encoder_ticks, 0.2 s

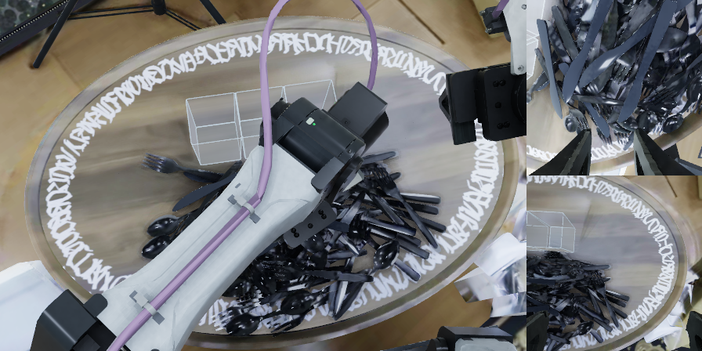R joints -13 74 90 -78 -6 -12, 276 -277 305, 49 0 -87, 0 -100 0, 90. L joints -53 111 101 -81 -9 15, 238 -41 154, 10 12 -99, -92 -37 -14, 27. Camera 68 12 805, 32 -7 -95, -21 -98 0
1894,2887,3075,1161,1974,1909,90,1445,3314,3192,1124,1950,2215,27

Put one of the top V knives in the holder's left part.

1894,2887,3075,1161,1974,1909,90,1414,3394,3258,1077,1952,2263,26
